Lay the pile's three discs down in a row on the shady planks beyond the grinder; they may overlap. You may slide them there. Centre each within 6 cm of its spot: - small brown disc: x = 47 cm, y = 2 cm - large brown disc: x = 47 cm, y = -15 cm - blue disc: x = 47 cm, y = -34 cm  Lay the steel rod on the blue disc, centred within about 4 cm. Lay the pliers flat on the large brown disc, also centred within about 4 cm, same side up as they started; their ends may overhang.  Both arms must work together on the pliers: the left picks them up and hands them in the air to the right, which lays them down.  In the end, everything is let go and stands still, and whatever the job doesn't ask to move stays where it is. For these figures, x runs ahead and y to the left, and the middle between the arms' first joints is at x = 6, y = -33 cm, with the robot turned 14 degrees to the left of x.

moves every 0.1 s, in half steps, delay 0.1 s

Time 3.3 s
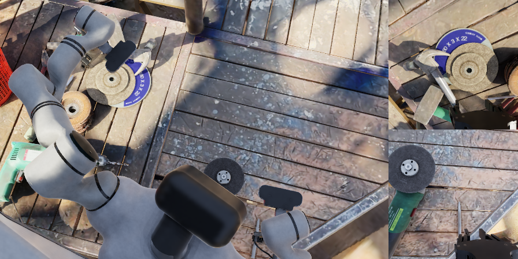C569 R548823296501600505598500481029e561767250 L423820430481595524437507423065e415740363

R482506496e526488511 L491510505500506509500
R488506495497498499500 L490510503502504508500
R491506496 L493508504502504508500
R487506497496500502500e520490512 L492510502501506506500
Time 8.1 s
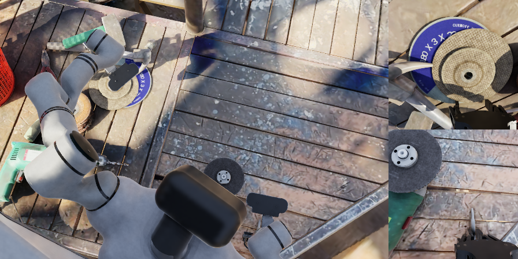C569 R544840301503599514598500482015e569763245 L421838429475593526429501430065e421747361

L496488505501502502500
R500504500 L491488509502502504500
R500504500500500500495 L487496514
R499502498500500500495e512492505 L485500519
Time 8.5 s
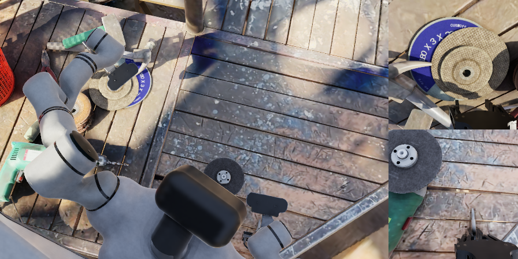C569 R544841301503599514598500482015e569763245 L420837429474593526428499431065e420746361

R499502498e513492507 L490502519
L497500515
R502502499500500500489 L498504510
R500502500500500500489 L499508507
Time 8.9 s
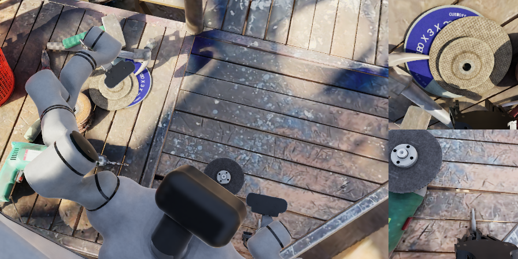C569 R543841301503599515598500482010e571762246 L417838431473593527428499431065e421746362

R502504499500500500491 L503508505
R502504499500500500491 L505508504
R502502499500500500491e510494506 L505508504
Re510494506 L504504503
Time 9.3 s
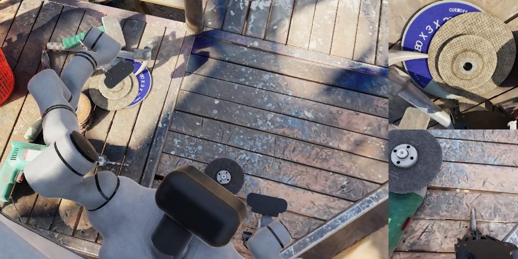C569 R543841301502599515598500482009e571762246 L417840432473593527428499430065e423746363

L505500504
R501504497 L505498504
R501504497 L504498503
hold
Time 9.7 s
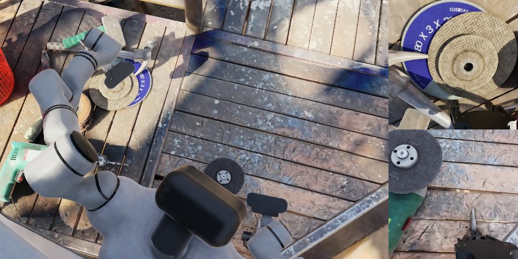C569 R543841301502599515598500482009e572761247 L417840432473593527428499430065e423746363

hold
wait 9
R502486499 L504500495
R504468500 L511500490
R507458510 L512502485
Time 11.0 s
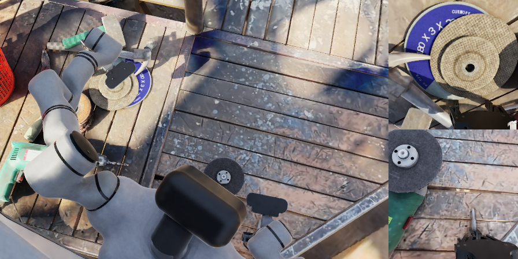C569 R543839301502599514598500482009e572761247 L418840432474593528428500430065e423746362

R512462514 L513504482
R516466519 L517504480
R520470521 L522506477
R512482514 L528508472493496495500
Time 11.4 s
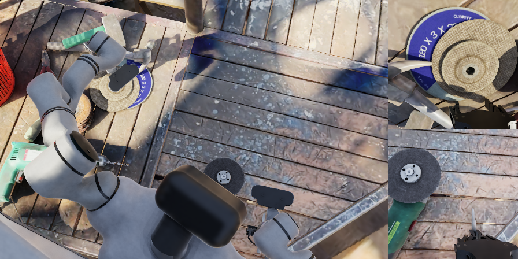C569 R546832304502599514598500482009e575759251 L421839430473592528428500430065e422747361

R505494504 L534510469489492492500
L544510464487488489500
L552510462486484487500
L555510463485482485500
